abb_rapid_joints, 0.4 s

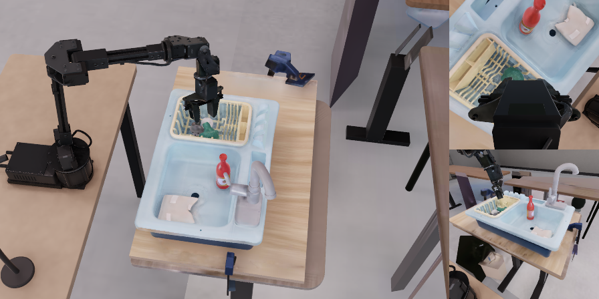R joints 24 7 -1 -19 89 75, 312 84 117, 2 -30 -95, -77 -62 17, 33. Camera 446 -691 1029, -7 59 -80, 99 11 0
MoveAbsJ [23.9,6.9,-1.5,-18.9,88.7,75.0], vmax, fine, tool0;
g_MoveTo 33.5;

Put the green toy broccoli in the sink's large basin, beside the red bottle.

MoveAbsJ [31.9,15.9,-3.9,-26.0,91.5,89.6], vmax, fine, tool0;
g_MoveTo 34.0;
